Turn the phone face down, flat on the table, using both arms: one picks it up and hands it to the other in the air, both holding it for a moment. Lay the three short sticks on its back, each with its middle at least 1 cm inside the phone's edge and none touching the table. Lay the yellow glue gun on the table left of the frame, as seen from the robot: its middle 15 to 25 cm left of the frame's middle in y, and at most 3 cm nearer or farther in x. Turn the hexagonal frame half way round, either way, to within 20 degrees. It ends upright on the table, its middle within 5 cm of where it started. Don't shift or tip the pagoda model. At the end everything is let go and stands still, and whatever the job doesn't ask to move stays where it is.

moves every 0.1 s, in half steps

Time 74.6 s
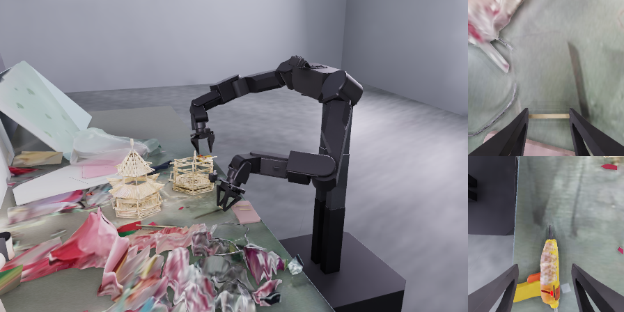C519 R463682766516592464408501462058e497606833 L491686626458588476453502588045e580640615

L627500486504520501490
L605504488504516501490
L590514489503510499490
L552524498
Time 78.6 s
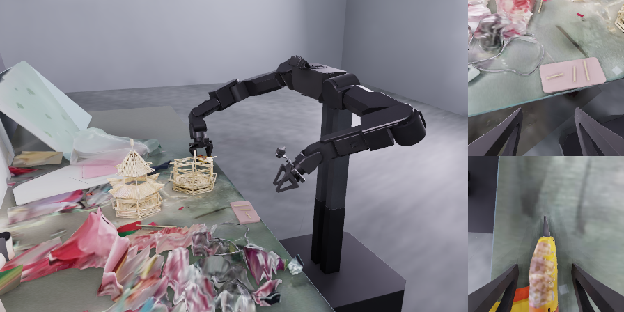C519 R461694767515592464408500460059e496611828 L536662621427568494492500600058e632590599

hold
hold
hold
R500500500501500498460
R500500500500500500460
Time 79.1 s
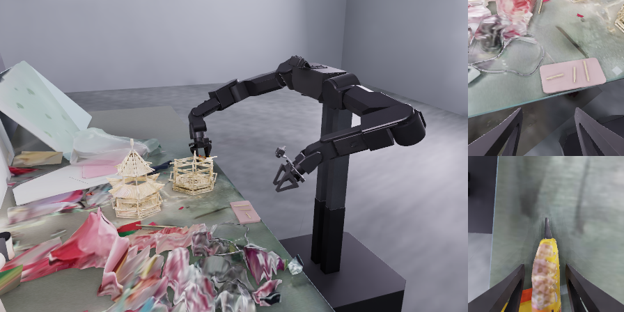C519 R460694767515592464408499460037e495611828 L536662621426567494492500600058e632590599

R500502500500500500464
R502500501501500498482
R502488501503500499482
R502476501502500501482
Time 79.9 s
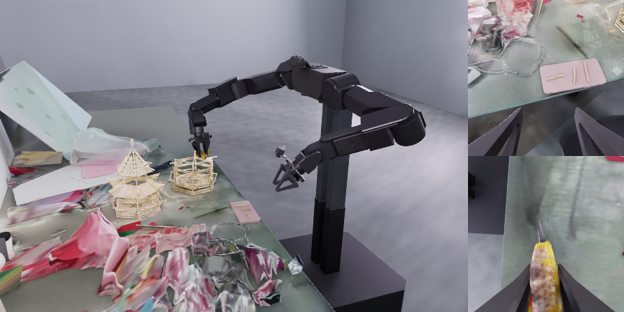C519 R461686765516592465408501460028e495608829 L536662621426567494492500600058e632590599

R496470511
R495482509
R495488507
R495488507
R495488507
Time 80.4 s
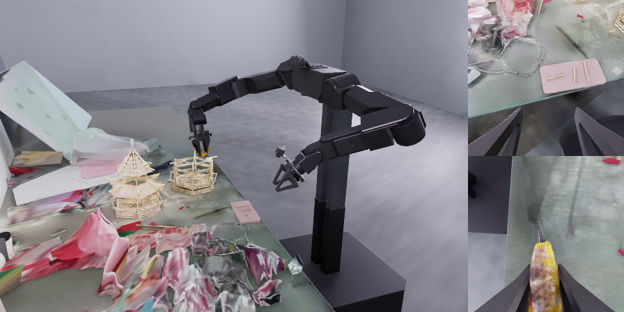C519 R461684766516592465408501460028e496606830 L536662621426567494492500600058e632590599

R495488507
R495490507
R497494503
R498496499
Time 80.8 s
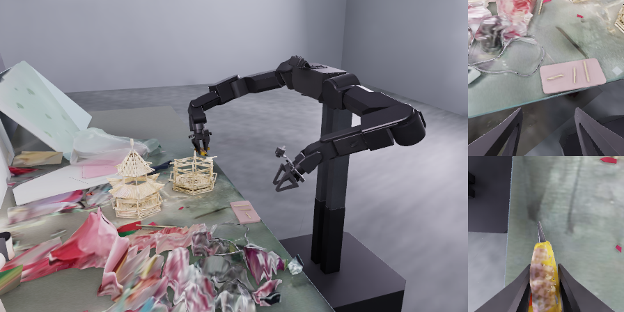C519 R461683767515593465408500460028e496606831 L536662621426567494492500600058e632589599

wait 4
L502478501
L502456501
L501482496
L498524493494502500500
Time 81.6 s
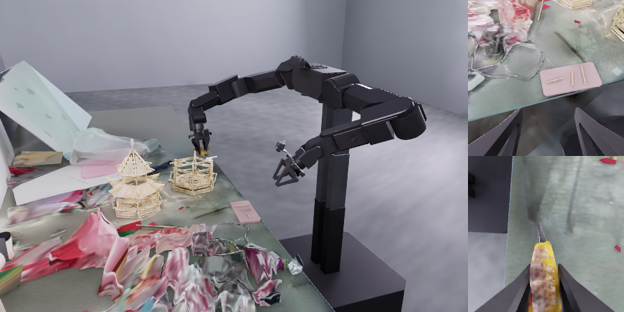C519 R461683767515593465408500460028e496606831 L536657621425566494494502600058e631585598

L503538497
L505526491503494497500
L506510485
L504508484
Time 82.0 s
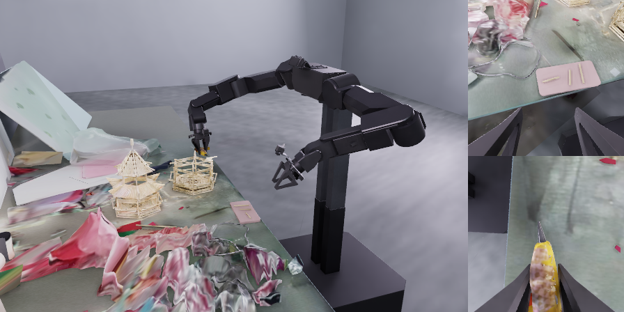C519 R461683767515593465408500460028e496606831 L535660623425566495493500600058e632591599

L504506484
L504506484
L504506489
L503504493
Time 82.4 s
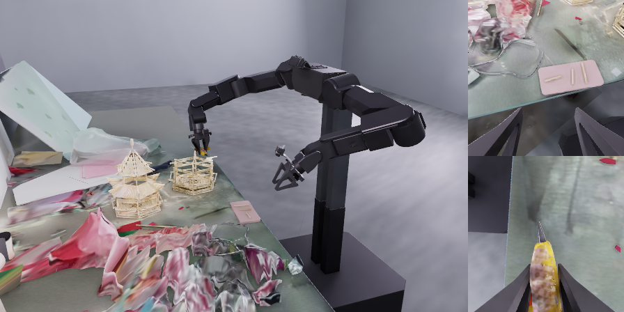C519 R461683767515593465408500460028e496606831 L536661621426567494492500600058e632591599

L503502497
hold
hold
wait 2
R509480486498502499490
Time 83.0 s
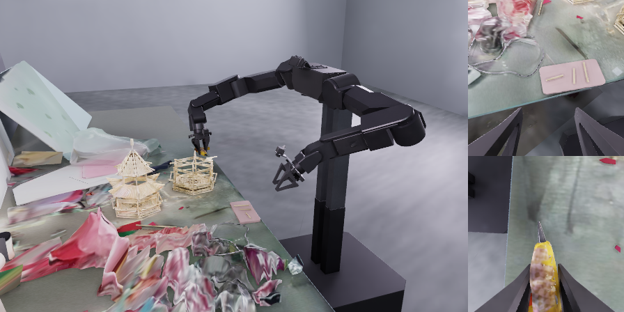C519 R461683766515592465408501461028e496605831 L536661621426567494492500600058e632591599

R518458470498506499490
R538442437501510503490
R560440409502514501490
R583444388502508501490
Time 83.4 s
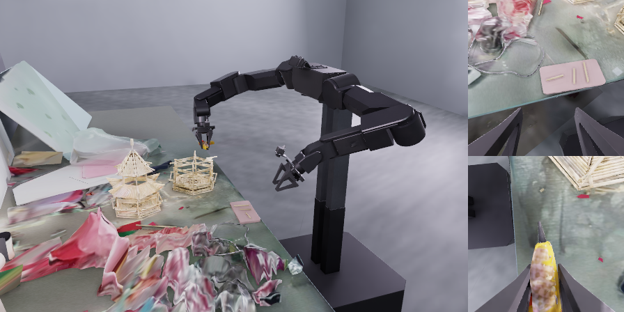C519 R466670753509593463403500476028e496601831 L536661621426567494492500600058e632590599

R584446378500510500490
R585450363498508499490
R587456347496506499490
R583468341496506499490e456554400
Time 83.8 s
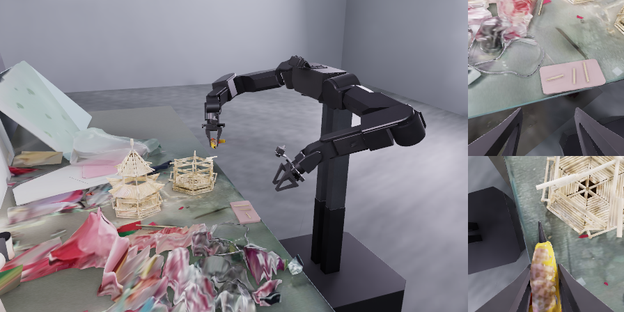C519 R477661729502593464400500492027e490604822 L536661621426567494492500600058e632590599

R575476346496508499490e458558384
R566490341494512498490
R561502343496512499490
R553516342497512497490
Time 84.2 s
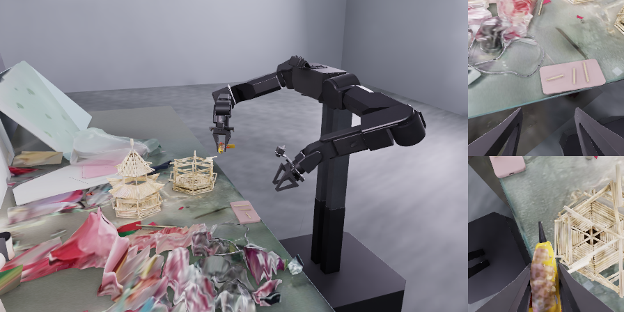C519 R487657699497592461400499506027e483613797 L536661621426567494492500600058e632590599

R546530344501514498490
R524550351503520497490
R519558351501518496490
R494580368503522497490
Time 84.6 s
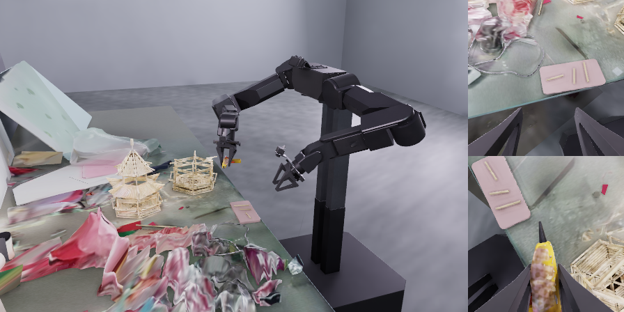C519 R490664670492591460402499519027e484619767 L536661621426567494492500600058e632590599

R481596380503522497490
R463608416505522498490
R457612443507522498490
R462602471506518500490
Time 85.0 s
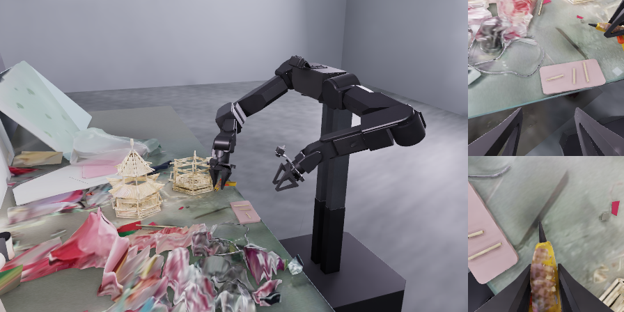C519 R482681654487591461405500533027e491625750 L536661621426567494492500600058e632590599

R479592482506510500490
R499568491504504500490
R512552492
R515530493
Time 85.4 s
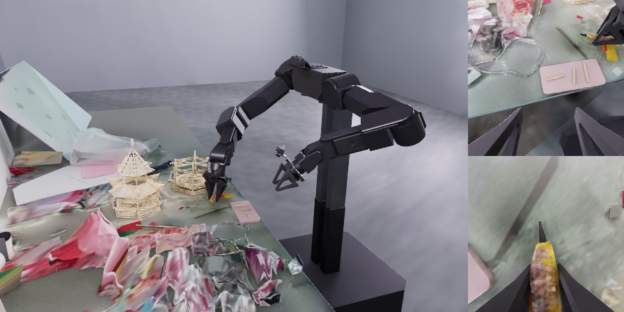C519 R479692654485592463407500537027e494628746 L536661621426567494492500600058e632590599

R517516489
R518506487
R518506487
R519506488
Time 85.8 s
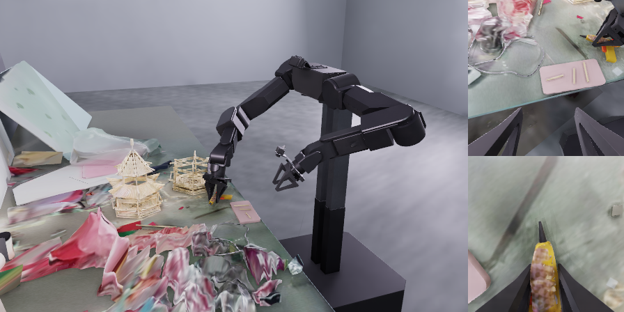C519 R479693654485592464407499537027e494629746 L536661621426567494492500600058e632590599

R519506488
R516504491
R508506496
R502504501
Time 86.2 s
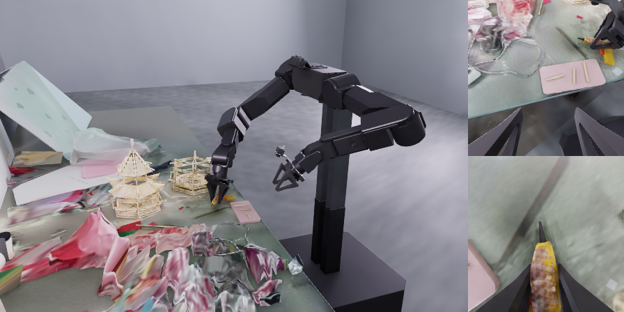C519 R481693652486592464407499535027e495629745 L536661621426567494492500600058e632590599

hold
hold
hold
R501500498501500498524
R501500498500500500524
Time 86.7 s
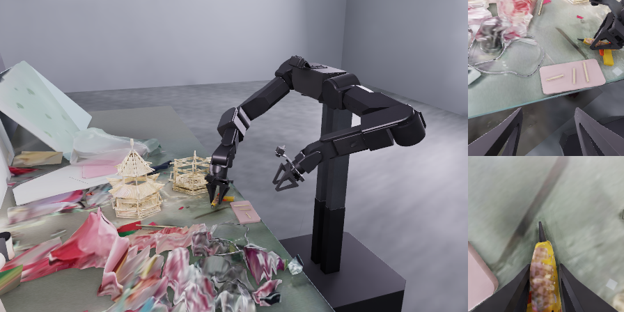C519 R481693652486592464406499535039e495629745 L536661621426567494492500600058e632590599

R498500499500500500519
R499500502
hold
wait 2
R497480501
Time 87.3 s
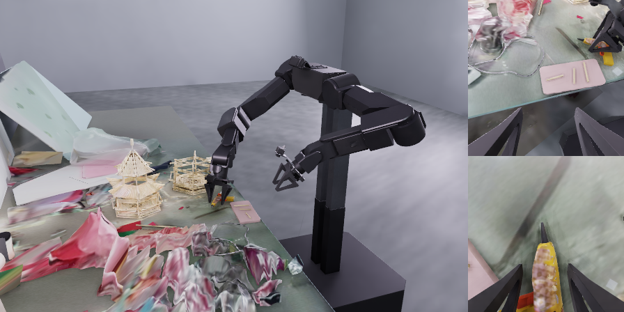C519 R481693652486592464406499535049e495628744 L536661621426567494492500600058e632590599

R497460501
R497420501
R497390503
R492386510
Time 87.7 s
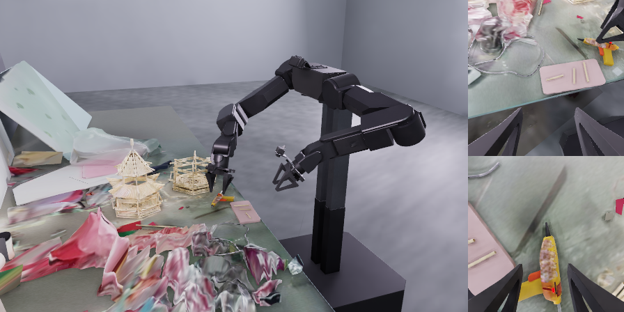C519 R483679652486593466406499535049e492624746 L536661621426567494492500600058e632590599

R494396515
R499426515
R498446510
R496472509
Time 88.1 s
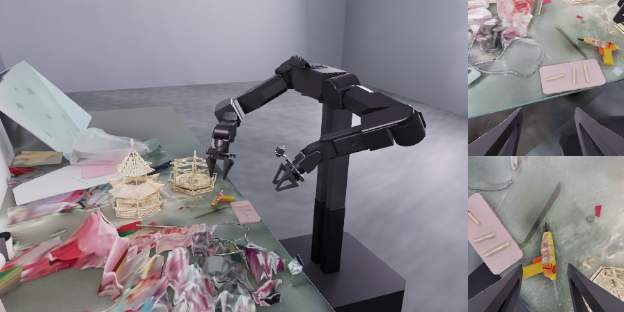C519 R483667654486592464406499534049e488619748 L536661621426567494492500600058e632590599

R493486508
R491494507
R490494509
R488494508
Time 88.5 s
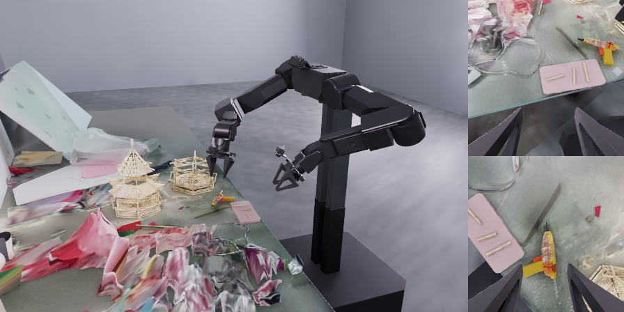C519 R483666654486592464406499535049e488618749 L536661621426567494492500600058e632590599

R492496505
R495496502
hold
hold
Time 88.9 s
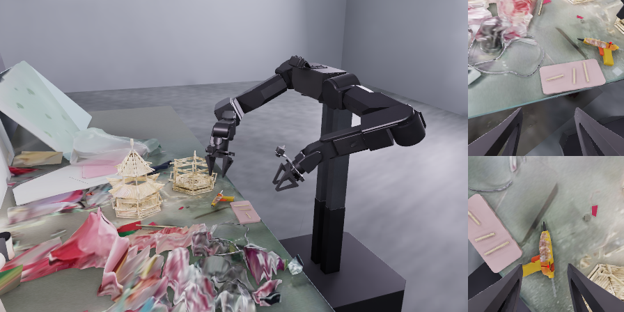C519 R482666655486592464406499535049e488618750 L536661621426567494492500600058e632590599

hold
hold
hold
hold
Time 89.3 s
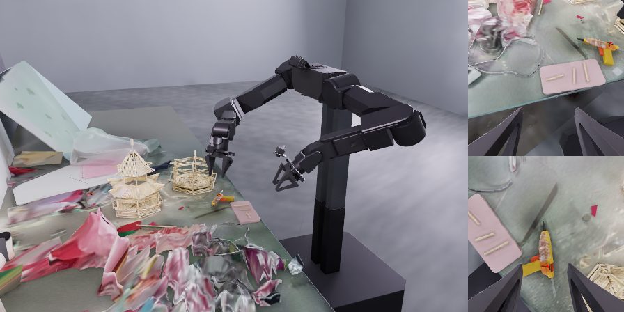C519 R482666655486592464406499535049e488618750 L536661621426567494492500600058e632590599

hold
hold
hold
hold
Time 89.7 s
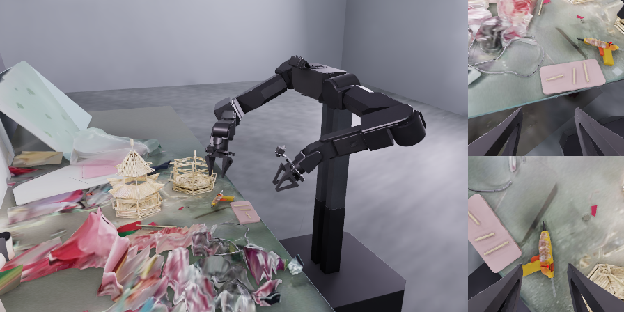C519 R482665655486592464406499535049e488618750 L536661621426567494492500600058e632590599

hold
hold
hold
hold
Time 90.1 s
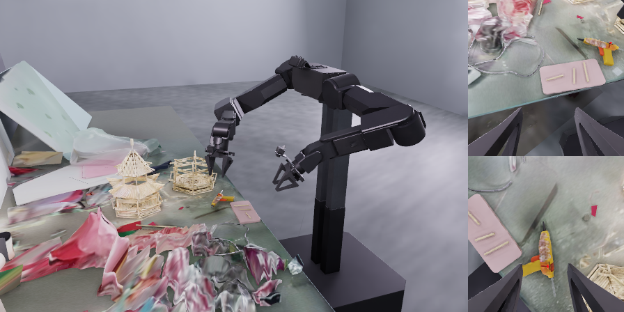C519 R482665655486592464406499535049e488618750 L536661621426567494492500600058e632590599

done
